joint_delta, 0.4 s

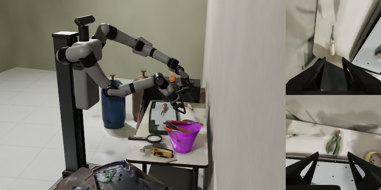R joints -11 -22 -21 -85 -6 69 5, 583 74 99, 58 22 -79, 36 -93 0, 82. L joints -54 40 -55 -71 -3 46 -53, 559 320 102, 19 10 -98, -85 -48 -21, 46. Camera 939 -1664 833, -31 89 -34, 94 33 0

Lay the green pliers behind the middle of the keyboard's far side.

R501499498500500506499501 L500500500500500500500501
